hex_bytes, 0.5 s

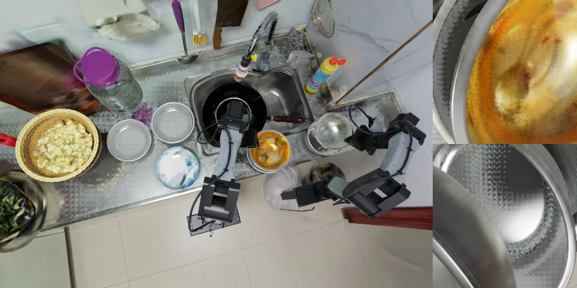R 516 946 244, -32 92 25, 75 40 -53, 3. L 141 966 236, 52 86 -2, 85 -52 -9, 46. Camera 1085, 0 97 23, 100 0 0

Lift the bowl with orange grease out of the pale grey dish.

8158909457FD7F9808FFF8037F796A7FB80780887B
